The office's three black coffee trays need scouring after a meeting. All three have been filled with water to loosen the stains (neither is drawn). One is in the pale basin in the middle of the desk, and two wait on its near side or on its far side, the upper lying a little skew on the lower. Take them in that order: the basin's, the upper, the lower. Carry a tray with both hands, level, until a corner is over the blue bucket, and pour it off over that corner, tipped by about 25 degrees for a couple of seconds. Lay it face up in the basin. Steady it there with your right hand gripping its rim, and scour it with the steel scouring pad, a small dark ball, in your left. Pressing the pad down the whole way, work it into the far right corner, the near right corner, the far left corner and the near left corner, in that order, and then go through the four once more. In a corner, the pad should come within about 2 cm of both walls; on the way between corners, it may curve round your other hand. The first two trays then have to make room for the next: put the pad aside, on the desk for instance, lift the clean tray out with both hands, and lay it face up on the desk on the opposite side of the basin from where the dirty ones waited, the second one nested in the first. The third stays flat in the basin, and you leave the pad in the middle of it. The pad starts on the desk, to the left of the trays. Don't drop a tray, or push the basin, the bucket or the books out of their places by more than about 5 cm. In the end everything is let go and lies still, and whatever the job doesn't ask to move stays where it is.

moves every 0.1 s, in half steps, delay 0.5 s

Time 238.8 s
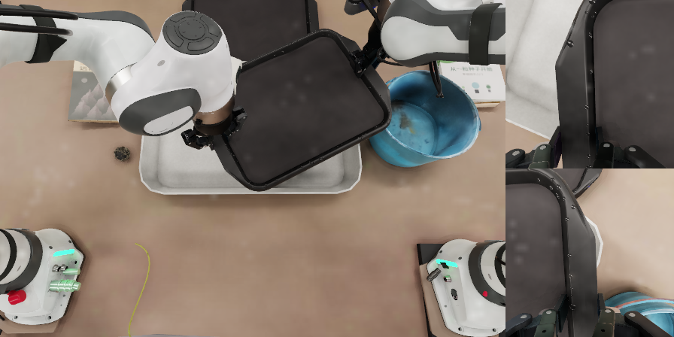C574 R570675359498600500590502545037e625552267 L484674315501600500589500546038e395550261

R468494433498530495490 L432502547502536501490
R468506429500530496490 L438514549503536499490
R468518424500532496490 L442524549503538499490
R475522429499528497490 L453528546502534501490
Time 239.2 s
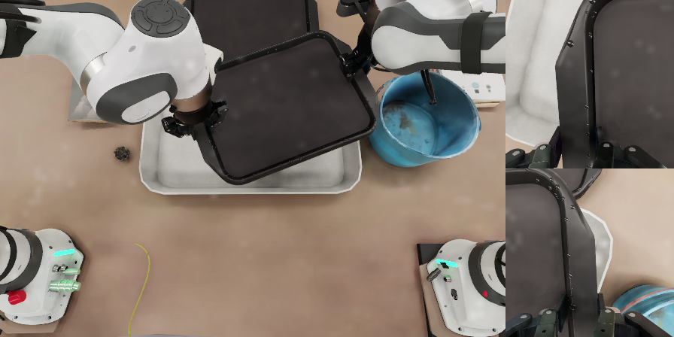C574 R566675357497600500593502536037e624552267 L475674320501600500592499538038e391549259

R479544434499526497490 L463546540502532501490
R484562443501522498490 L472564538502528501490
R492560454501518498490 L484562532502522501490
R499574462499514497490 L493578528501518503490
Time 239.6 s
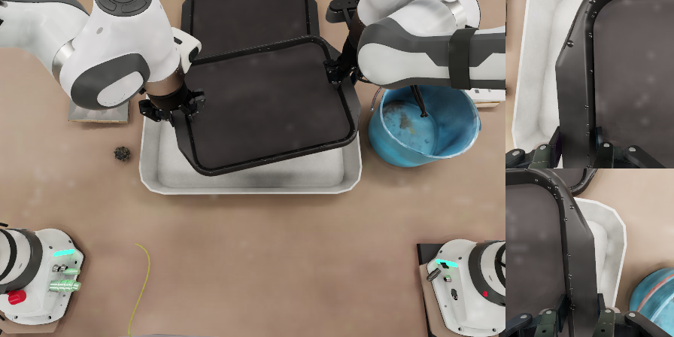C574 R557676350498600500598502519037e622552266 L462675328501600500597499522038e386548259

R503582468499510497490 L499586524501516503490
R509588473497508496490 L505592521501512503490
R511590474497506496490 L508594515501510503490
R512566477 L509572513501510503490
